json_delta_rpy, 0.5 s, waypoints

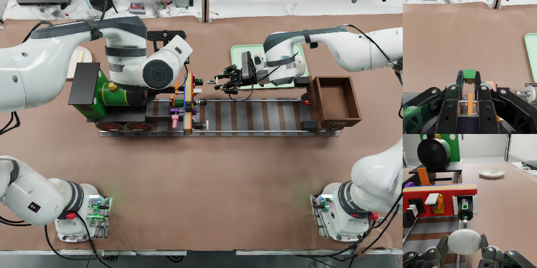R 489 -41 137, 4 92 -39, 100 -4 0, 46. L 484 134 314, 70 2 -71, 2 -100 -1, 15. Camera -92 21 1039, 35 1 -94, 0 -100 -1

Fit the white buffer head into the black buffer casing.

{"right": {"position": {"x": 5.2, "y": 11.1, "z": -0.2}, "rotation": {"roll": 1.3, "pitch": -2.4, "yaw": 0.6}, "grip": 0.06}, "left": {"position": {"x": -0.1, "y": 0.0, "z": 0.0}, "grip": 0.00}}
